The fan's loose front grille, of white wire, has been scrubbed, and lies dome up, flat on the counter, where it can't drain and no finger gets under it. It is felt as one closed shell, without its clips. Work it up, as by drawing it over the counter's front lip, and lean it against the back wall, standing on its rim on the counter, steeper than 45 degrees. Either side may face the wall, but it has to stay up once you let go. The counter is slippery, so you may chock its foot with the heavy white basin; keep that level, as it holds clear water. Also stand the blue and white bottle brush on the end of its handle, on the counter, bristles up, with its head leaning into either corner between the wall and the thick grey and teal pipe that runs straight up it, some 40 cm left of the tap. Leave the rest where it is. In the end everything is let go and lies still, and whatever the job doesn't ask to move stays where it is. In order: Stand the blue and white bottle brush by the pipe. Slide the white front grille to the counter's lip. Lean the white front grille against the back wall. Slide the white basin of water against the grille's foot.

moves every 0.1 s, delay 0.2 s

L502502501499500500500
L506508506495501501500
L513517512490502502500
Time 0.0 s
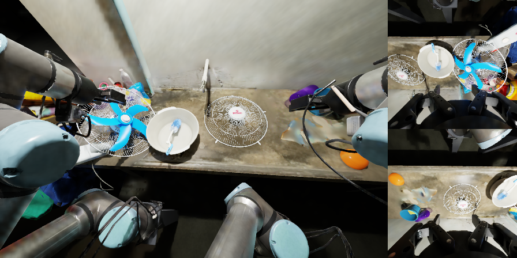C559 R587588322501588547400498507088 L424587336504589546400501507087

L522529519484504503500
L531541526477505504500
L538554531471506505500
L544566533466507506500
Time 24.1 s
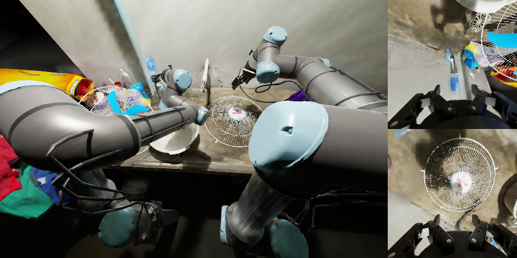C559 R557643411484596524415499447088 L447623424450545574415493447087

R424591535497486497500
R430584528497488497500
R445566519498491498500
R463544512499494499500
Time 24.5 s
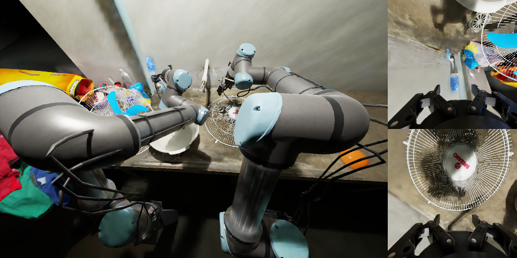C559 R539664420484597520422500438088 L447623424450545574415493447087

R478526506499496499500
R488514503
R494507502
R497504501
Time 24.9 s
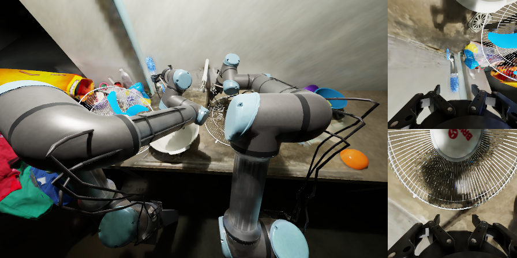C559 R531674423484597518425500434088 L447623424450545574415493447087

R499502501
hold
hold
hold
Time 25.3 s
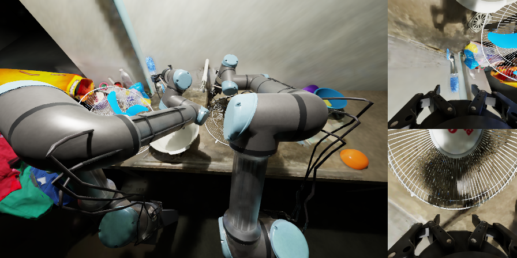C559 R530675423484597518425500434088 L447623424450545574415493447087

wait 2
R500506500
R501512500
R501518500
R502522500
R502524500
R502525500
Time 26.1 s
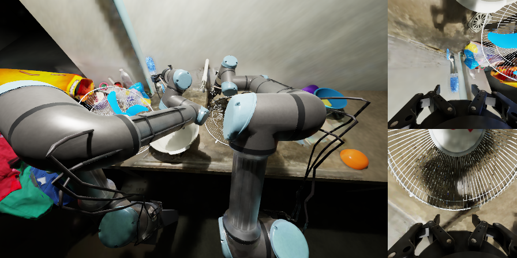C559 R530678424484597518425500433088 L447623424450545574415493447087

R503525501
R503523501
R507518496
R510513491
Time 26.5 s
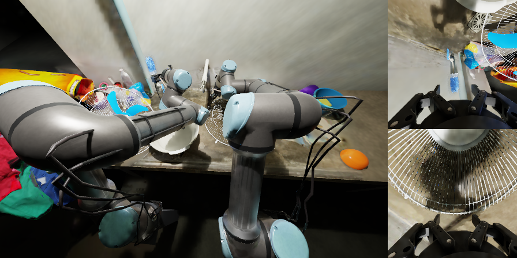C559 R530684424484597518425500433088 L447623424450545574415493447087

R513508487
R515505484
R517501483
R517500483
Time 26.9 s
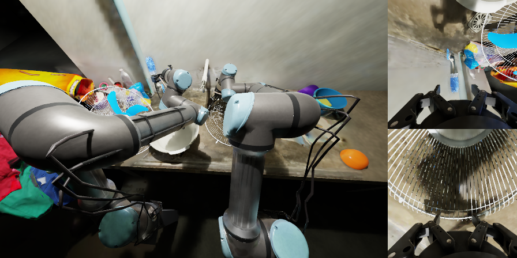C559 R533688421484597517425500433088 L447623424450545574415493447087

R518500482
R514500486
R514499485
R514498485
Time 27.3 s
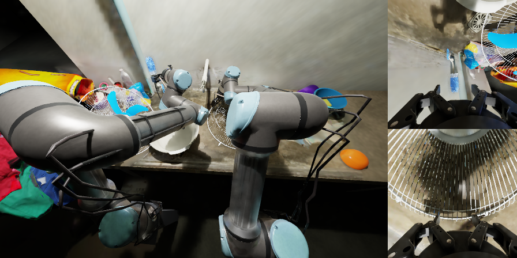C559 R536688417484597517425500433088 L447623424450545574415493447087

R515498484
R516498483
R517498482
R518498482
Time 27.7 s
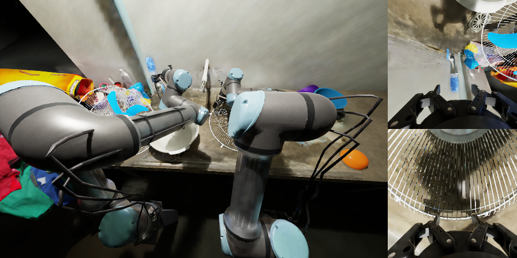C559 R539688413484597517425500433088 L447623424450545574415493447087

R518498482
R517497483
R516497483
R516497483
